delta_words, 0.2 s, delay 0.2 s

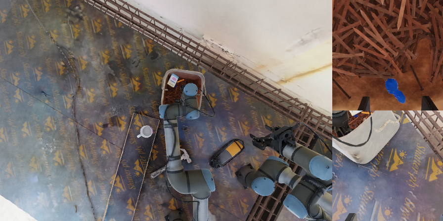R 469 859 -30, -26 87 42, 87 2 49, 87. L 127 1211 142, -2 99 -16, 99 0 -10, 60. Camera 1281, 0 100 9, 100 0 0

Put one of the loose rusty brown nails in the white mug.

R open 1 L left 13 up 33 tipaway 2 ccw 1 close 1
